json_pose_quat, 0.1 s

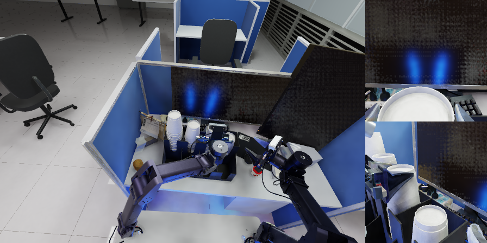R 337 -247 290, 65 76 -1, 76 -65 -2, 88. L 418 -71 286, 100 -2 -3, -2 -100 -1, 67. Camera -83 69 869, 68 3 -74, 7 -100 3
{"right": {"position": [0.337, -0.247, 0.290], "rotation": [0.298, -0.647, -0.291, -0.639], "gripper": 0.088}, "left": {"position": [0.418, -0.071, 0.286], "rotation": [0.002, 0.719, -0.011, 0.695], "gripper": 0.067}}

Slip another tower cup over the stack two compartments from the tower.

{"right": {"rotation": [0.298, -0.648, -0.290, -0.639]}, "left": {"position": [0.411, -0.072, 0.285], "rotation": [0.001, 0.719, -0.012, 0.695], "gripper": 0.078}}
